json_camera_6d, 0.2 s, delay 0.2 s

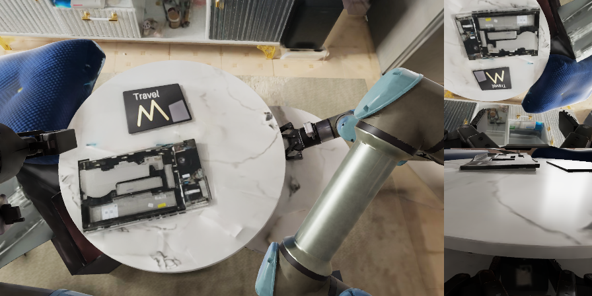R 184 2 1144, -90 31 31, -20 -92 34, 59. L -287 -12 478, -15 -14 98, -98 12 -13, 88. Camera 1070, 7 -36 -93
{"right": {"position": [0.184, 0.002, 1.144], "rotation": [-0.393, -0.242, -0.887, -0.203, -0.918, 0.340], "gripper": 0.059}, "left": {"position": [-0.287, -0.012, 0.478], "rotation": [0.097, 0.983, 0.158, -0.984, 0.119, -0.132], "gripper": 0.088}}

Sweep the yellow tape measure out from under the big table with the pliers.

{"right": {"position": [0.175, 0.026, 1.133], "rotation": [-0.387, -0.239, -0.891, -0.212, -0.917, 0.338], "gripper": 0.019}, "left": {"position": [-0.287, -0.012, 0.478], "rotation": [0.097, 0.983, 0.158, -0.984, 0.119, -0.133], "gripper": 0.088}}
